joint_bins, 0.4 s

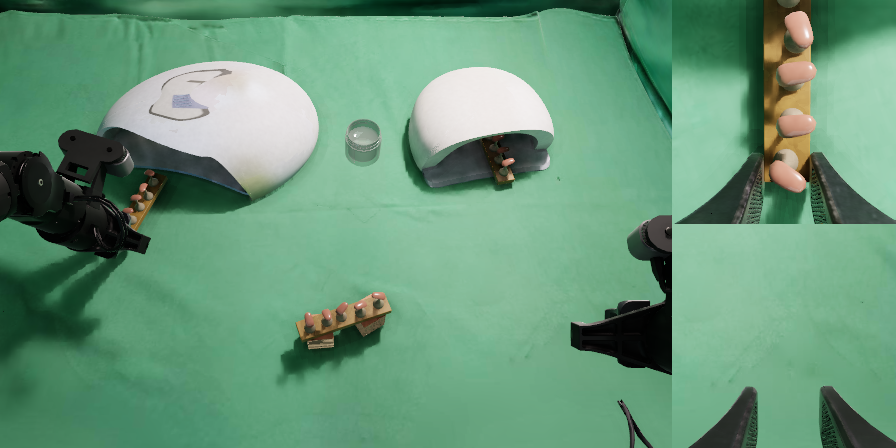R joints 11 49 -33 -8 49 12, 200 -286 152, 49 -2 -87, -1 -100 1, 29. L joints -7 104 -56 -2 28 18, 367 254 28, 33 -12 -94, -35 -94 0, 22. Camera -1 -13 681, 50 0 -86, -1 -100 0

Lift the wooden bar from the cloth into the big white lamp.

128 128 128 128 128 128 76 122 147 98 133 141 120 0
